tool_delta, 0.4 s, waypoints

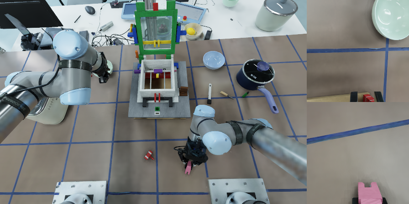R 128 774 4, -14 76 -63, -98 0 22, 23. L -248 544 410, -5 92 40, -8 -40 91, 19. Camera 795, -5 91 41, 100 6 0

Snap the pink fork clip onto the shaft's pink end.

R499500500500499500477 L500500500501500499499
